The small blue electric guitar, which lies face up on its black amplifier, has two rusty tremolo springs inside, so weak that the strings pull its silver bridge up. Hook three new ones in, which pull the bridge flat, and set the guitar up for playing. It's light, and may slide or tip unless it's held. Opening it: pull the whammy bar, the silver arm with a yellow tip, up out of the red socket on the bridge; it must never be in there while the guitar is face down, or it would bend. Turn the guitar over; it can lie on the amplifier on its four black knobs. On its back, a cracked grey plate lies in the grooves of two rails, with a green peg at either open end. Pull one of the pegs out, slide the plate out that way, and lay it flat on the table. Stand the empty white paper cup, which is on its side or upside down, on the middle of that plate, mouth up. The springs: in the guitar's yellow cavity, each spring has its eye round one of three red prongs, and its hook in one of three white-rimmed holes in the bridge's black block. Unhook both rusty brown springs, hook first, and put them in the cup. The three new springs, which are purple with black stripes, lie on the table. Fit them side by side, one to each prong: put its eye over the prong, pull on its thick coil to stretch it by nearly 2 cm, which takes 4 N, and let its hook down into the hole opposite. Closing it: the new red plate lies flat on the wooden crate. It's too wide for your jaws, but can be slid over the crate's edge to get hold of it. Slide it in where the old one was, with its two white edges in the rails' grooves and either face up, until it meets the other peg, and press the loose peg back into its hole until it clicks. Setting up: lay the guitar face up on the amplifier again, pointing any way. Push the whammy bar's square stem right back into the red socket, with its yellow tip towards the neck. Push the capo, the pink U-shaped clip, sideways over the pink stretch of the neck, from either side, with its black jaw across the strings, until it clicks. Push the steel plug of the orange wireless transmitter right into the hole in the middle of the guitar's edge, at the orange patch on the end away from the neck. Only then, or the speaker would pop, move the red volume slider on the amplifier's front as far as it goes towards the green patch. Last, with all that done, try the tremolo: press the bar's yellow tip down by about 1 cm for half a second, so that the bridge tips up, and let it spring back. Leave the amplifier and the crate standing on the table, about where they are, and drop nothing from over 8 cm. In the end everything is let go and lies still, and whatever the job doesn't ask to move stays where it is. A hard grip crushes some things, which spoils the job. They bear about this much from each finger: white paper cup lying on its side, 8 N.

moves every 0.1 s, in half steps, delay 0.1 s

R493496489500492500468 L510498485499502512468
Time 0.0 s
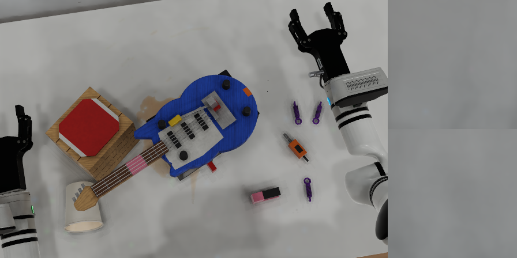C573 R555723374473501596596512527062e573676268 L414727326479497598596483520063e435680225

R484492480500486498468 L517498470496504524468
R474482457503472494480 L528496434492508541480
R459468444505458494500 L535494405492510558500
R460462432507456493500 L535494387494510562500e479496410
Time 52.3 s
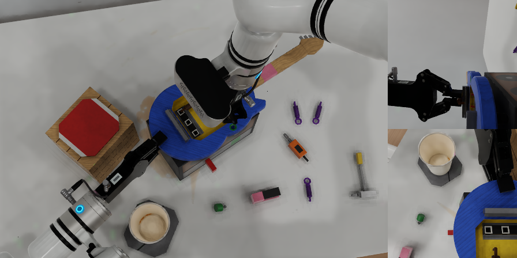C573 R510716320483598489445500583008e557608298 L487722313570500571500600500018e426675230

R496494500
R496498498
R496498500
R496498500
R496498500
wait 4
R495494491504484502493
R490490483508468505493
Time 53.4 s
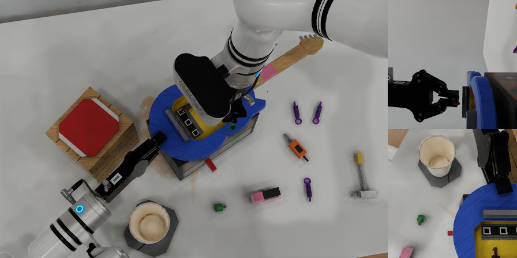C573 R509715319483598489443500582008e557606297 L487722313570500571500600500018e426675230

R477484464513436509493
R471478451519410514493
R463482442521402514493
R463490444523400512493
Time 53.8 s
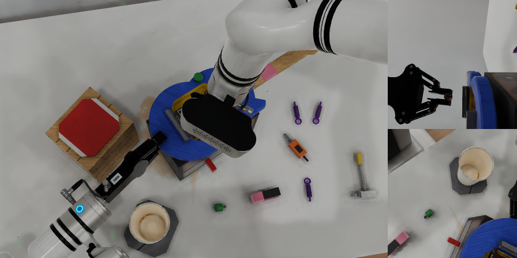C573 R504711311481598490410487541008e558602296 L487722313570500571500600500018e426675230

R459502442523398512493
R459512442525398512493
R460526438523398510493
R460532436523396510493
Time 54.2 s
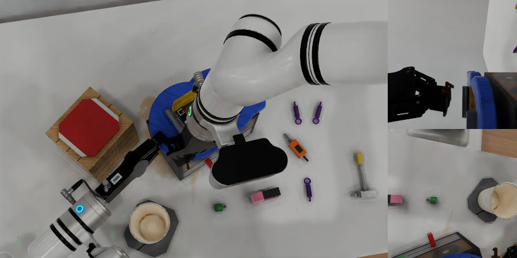C573 R496712299479597492410477464008e556601296 L487722313570500571500600500018e426675230

R460544438523398510493
R460552436523400508493
R460558434523402506493
R462564434525404507493
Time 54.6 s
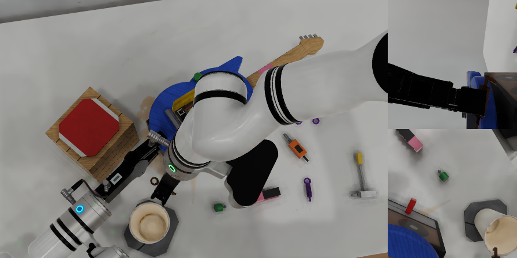C573 R487721288477597494462485409008e547606295 L487722313570500571500600500018e426675230

R469558445520418506493
R475552449516432504493
R486550475510464501493
R493550485502486500493
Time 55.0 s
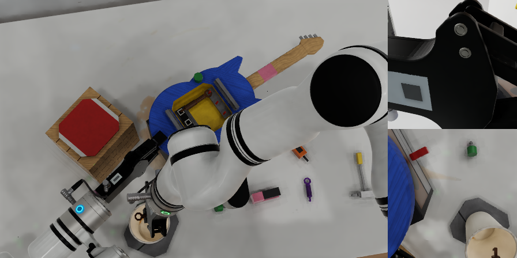C573 R481731279476597495515499401008e537612292 L487722313570500571500600500018e426675230

R498550496
R502552496
R503542494
R503532494
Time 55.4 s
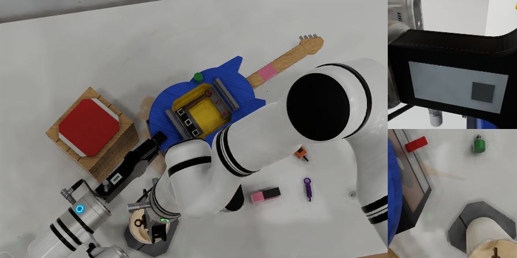C573 R480741278476597495519499402008e534619291 L487722313570500571500600500018e426675230

R502516496
R502508498
R502504500
R502504500
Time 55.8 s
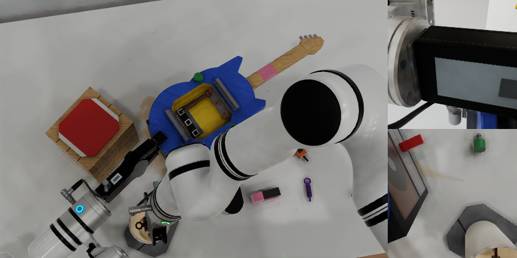C573 R480743277476597494519499402008e533621291 L487722313570500571500600500018e426675230

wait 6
R500500500500500500514
R500500500500500500509
R500500500500500500506
hold
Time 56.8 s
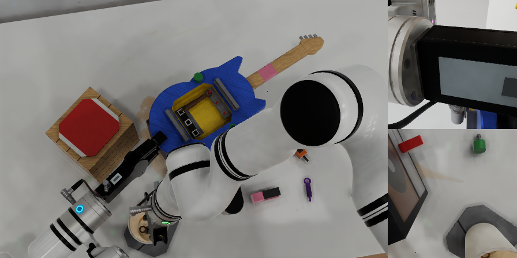C573 R480744277476597494519499402017e533622291 L487722313570500571500600500018e426675230

hold
hold
R500484500
R500468500
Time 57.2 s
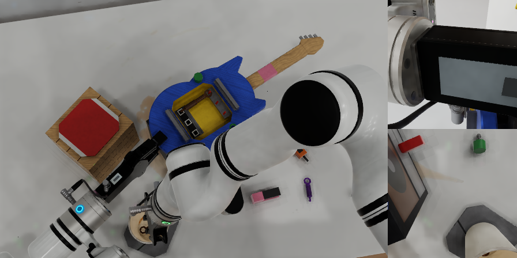C573 R481743277476597494519499402017e533621291 L487722313570500571500600500018e426675230

R500444504
R501432508502498500500
R515422534506492497500
R531420557509488495500
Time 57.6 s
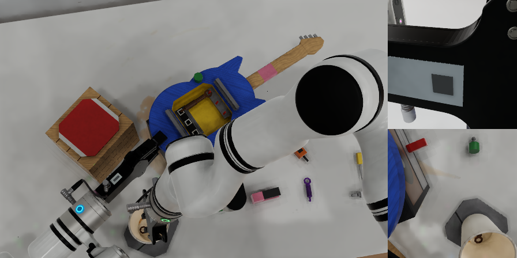C573 R481733278477597494522499402017e536613292 L487722313570500571500600500018e426675230

R540418582511488493500
R545416595511486491500
R541426611511484489500
R539438618511484489500
